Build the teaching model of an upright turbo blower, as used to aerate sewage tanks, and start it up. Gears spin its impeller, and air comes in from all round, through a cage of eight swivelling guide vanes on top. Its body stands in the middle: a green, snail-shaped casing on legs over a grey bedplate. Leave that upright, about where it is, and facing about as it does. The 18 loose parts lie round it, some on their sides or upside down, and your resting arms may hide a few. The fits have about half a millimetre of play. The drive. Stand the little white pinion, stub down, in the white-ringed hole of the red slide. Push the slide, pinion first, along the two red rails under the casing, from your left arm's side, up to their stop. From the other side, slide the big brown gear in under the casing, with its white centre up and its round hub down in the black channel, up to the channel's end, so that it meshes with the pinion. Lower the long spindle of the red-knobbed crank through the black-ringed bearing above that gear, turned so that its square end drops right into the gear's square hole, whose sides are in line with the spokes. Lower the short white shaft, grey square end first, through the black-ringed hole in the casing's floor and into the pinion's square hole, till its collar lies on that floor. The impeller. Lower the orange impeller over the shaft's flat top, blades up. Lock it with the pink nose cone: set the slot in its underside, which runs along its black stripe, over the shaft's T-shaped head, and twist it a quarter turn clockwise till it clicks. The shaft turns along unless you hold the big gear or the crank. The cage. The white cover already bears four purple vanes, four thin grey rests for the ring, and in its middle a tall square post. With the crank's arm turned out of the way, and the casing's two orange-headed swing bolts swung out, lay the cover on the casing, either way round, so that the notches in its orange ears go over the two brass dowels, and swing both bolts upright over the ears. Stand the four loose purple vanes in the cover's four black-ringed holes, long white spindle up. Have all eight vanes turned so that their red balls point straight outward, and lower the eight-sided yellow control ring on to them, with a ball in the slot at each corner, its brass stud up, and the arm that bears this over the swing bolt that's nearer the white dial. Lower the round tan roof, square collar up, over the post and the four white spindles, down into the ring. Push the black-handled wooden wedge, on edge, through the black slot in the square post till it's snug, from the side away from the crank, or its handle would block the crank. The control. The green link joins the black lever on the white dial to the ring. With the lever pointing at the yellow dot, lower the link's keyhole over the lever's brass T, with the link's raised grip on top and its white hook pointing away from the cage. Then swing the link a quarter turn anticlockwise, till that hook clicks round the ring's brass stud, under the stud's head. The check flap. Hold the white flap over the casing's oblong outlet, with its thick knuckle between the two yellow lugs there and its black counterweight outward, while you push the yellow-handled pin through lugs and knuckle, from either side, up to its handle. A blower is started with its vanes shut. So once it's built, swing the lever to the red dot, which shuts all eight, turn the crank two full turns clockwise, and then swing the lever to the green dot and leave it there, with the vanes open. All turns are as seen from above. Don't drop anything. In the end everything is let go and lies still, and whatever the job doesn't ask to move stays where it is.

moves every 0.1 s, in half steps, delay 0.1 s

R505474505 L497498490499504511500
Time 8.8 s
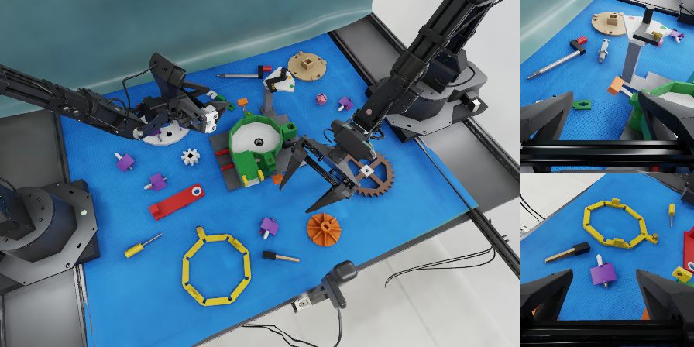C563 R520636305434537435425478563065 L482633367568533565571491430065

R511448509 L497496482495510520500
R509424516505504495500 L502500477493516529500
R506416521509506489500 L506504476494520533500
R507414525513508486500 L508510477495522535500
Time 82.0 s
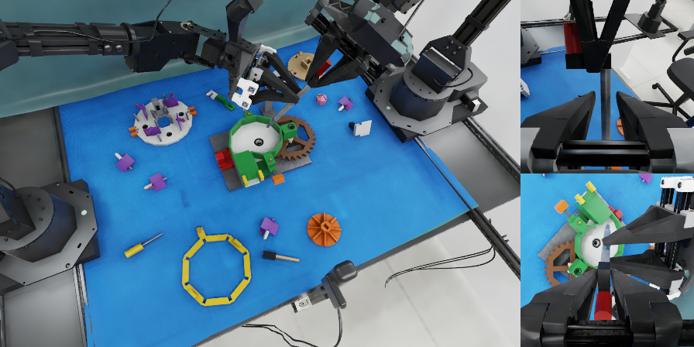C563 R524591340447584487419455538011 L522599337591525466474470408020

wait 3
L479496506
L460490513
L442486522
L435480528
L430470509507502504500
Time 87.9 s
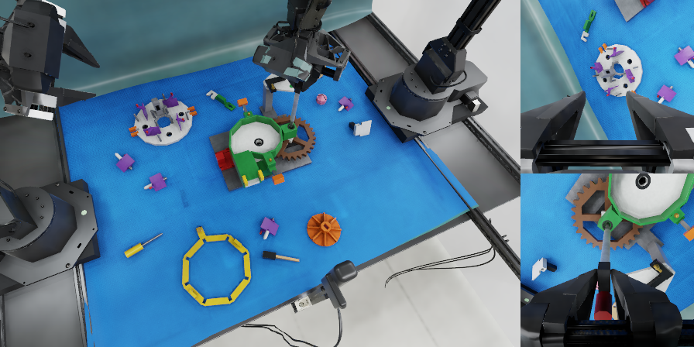C563 R522614357503600499412503547011 L438590334542582540484550415040

R499512498
R501514498
R501514498
R499512496
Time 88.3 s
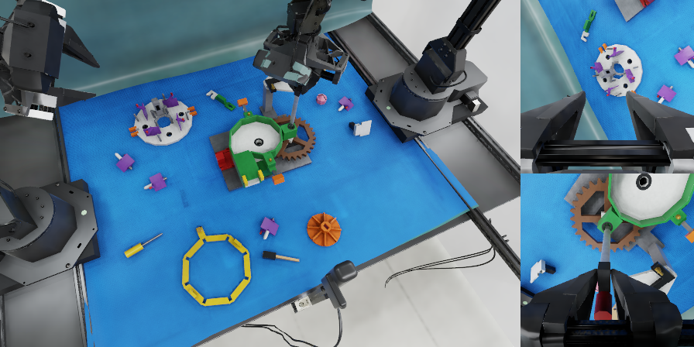C563 R522616357503600499412503547011 L438590334542582540484550415040

R499512496
R499508498
R501504498
hold
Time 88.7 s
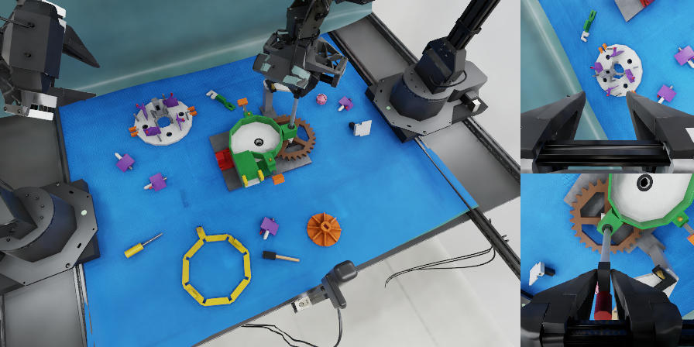C563 R522618357503600499412503547011 L438590334542582540484550415040

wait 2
R499502498
hold
R499512498
R500520500
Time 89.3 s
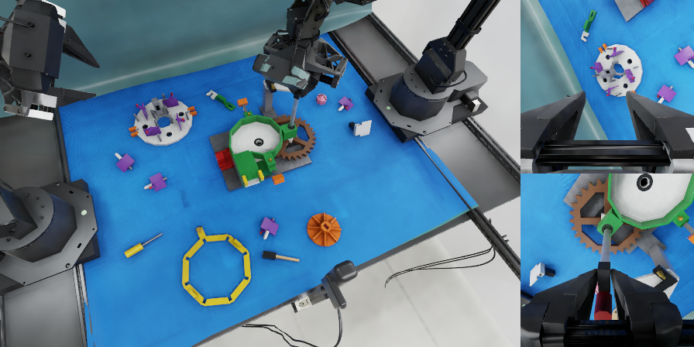C563 R522618357503600498412503548011 L438590334542582540484550415040

R500524500
R500526500
R500520500
R500516500
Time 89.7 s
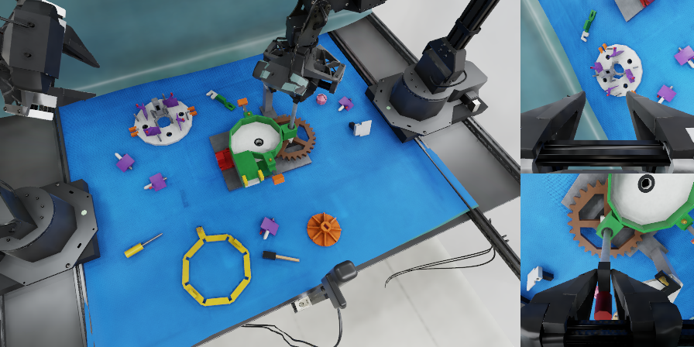C563 R522622357503600498412503548011 L438590334542582540484550415040

R500518500
R499518498
R499518498
R499518498
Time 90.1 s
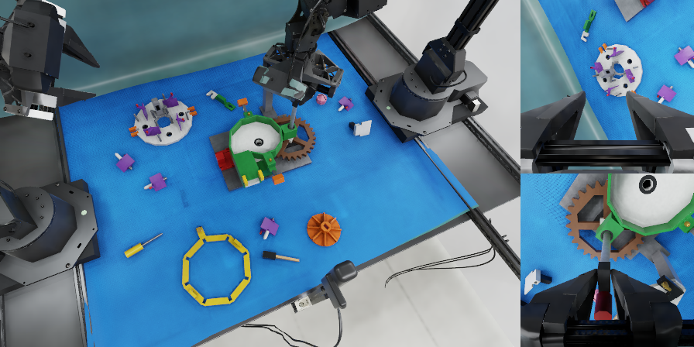C563 R522625357503600498412503548011 L438590334542582540484550415040

R500516500
R500512500
R500506500
hold
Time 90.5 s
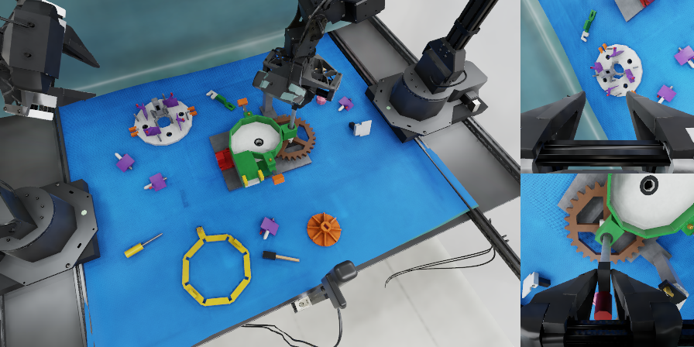C563 R522627357503600498412503548011 L438590334542582540484550415040

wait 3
R500502500
hold
R500506500
R500510500
R500512500
R500512500
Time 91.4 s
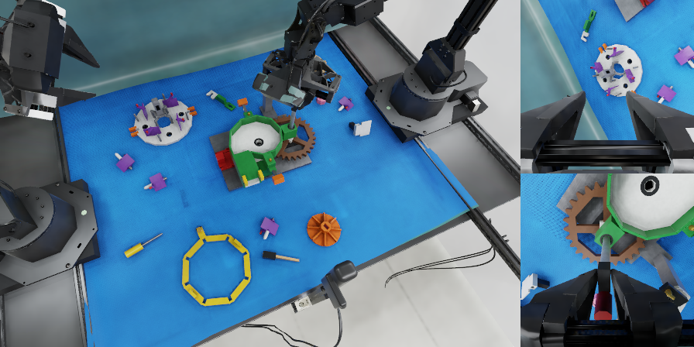C563 R522629357503600499412503548011 L438590334542582540484550415040

R500508500
R500506500
R500506500
R500506500
R500506500
R500506500
R500506500
R500506500
R500506500
R500506500
R500506500
R500506500
R500506500
R500502500
R500500500
R500500500501500502526
R500500500501500502526
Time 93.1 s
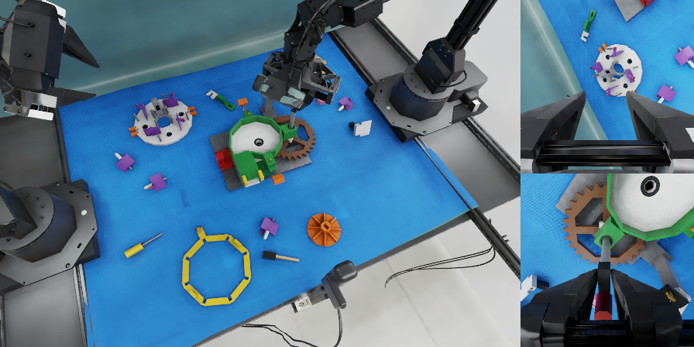C563 R522629357503600499412503548014 L438590334542582540484550415040

R499500498500500500520
hold
hold
hold
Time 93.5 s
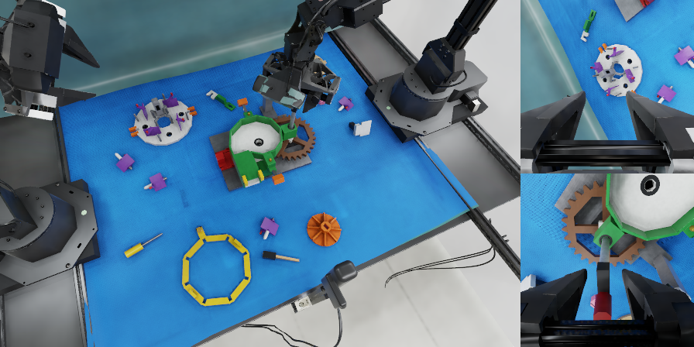C563 R522630357503600499412503548035 L438590334542582540484550415040

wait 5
R498474501
R496450501
R493416504
R490390509497502503500
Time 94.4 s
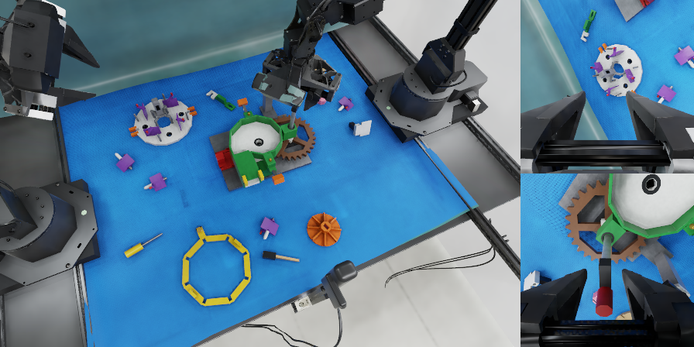C563 R522626357505600499412505548035 L438590334542582540484550415040

R497402534485504500500
R504424559476506496500
R505446569476510496500
R507466573473512499500
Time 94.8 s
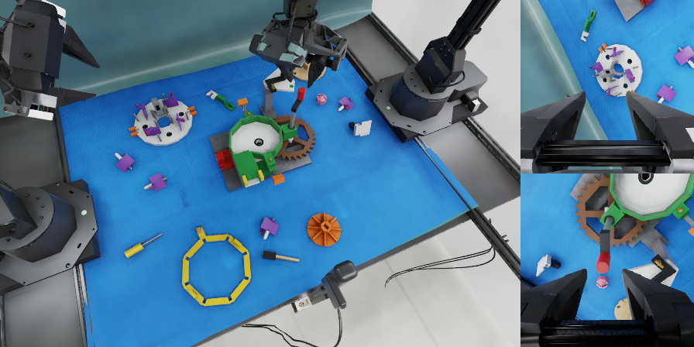C563 R523613362508599491413511548035 L438590334542582540484550415040

R512482573467510501500
R513490561473510501500
R516500564470514504500
R519504563465512508500
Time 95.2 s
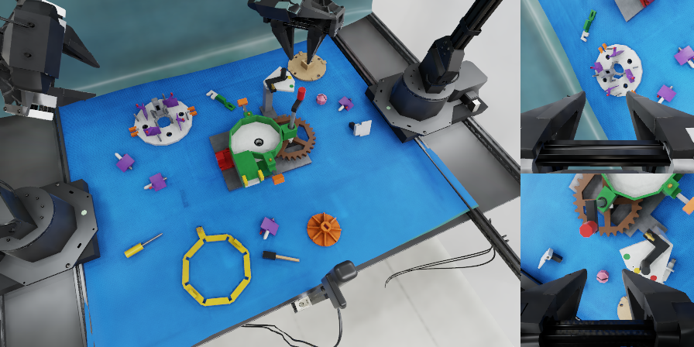C563 R523610374507596474416520551035 L438590334542582540484550415040

R520506571461516515500
R519506576461520517500
R517504568465520522500
R516504564466522526500
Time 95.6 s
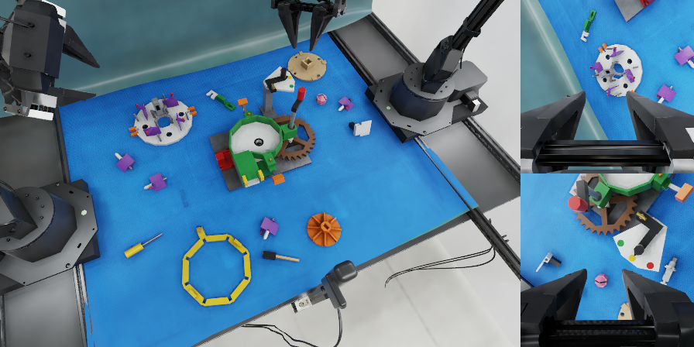C563 R526611386497589454418525552035 L438590334542582540484550415040

R514506560471524529500
R513506561473524530500
R510508558478526533500
R508508558478526535500
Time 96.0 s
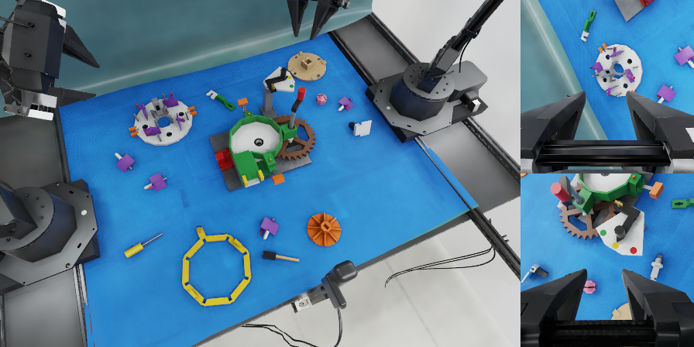C563 R527613398477578441421520558035 L438590334542582540484550415040

R506512559482528534500
R504516559484530533500
R499532556486530533500
R495542557489532534500
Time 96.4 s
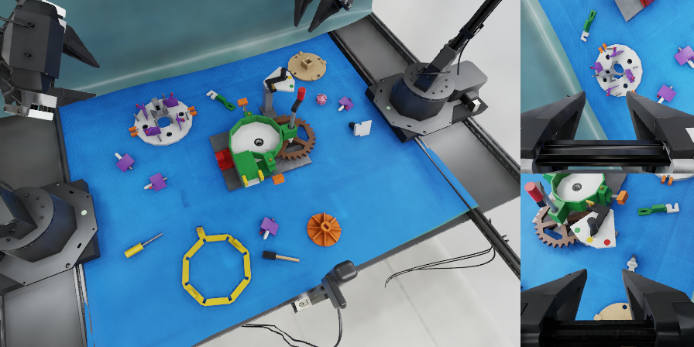C563 R528614409452565441428509568035 L438590334542582540484550415040

R491562542492528525496
R485574529495526518500
R484576517495520514500
R486580502496516507500
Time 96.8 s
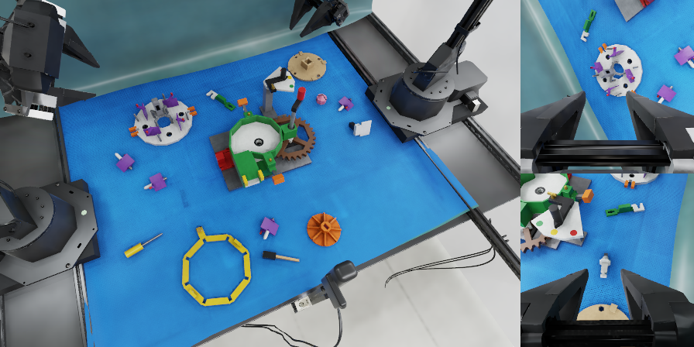C563 R525624416435555448437499578032 L438590334542582540484550415040

R489582491496512501500
R491580482495508497500
R495558481495504497500
R499548480496502495500
